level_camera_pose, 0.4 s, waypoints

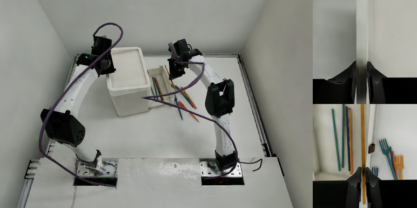R 87 824 652, -34 86 37, 92 23 30, 4. L -239 688 591, -18 70 69, 97 0 25, 15. Camera 950, 0 87 50, 100 0 0
R522706413466586537592523530004 L440672398482570569597500525015

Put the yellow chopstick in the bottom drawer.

R504709410466586537593527523000 L440673398482572567597501525000
